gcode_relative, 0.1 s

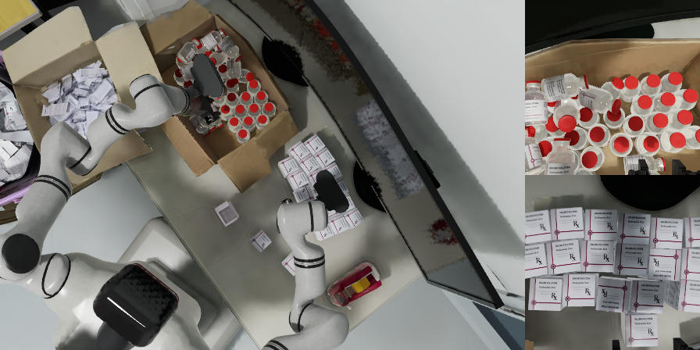R 362 -144 107, 0 1 -100, -39 -92 -1, 61. L 459 182 133, 28 -14 -95, -44 -90 0, 31. Camera 307 -82 1396, 7 5 -100, 60 -80 0

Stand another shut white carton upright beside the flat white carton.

T1 G91 G1 X3.1 Y-1.1 Z-11.9 A0.0 B0.0 C0.0 S62.0
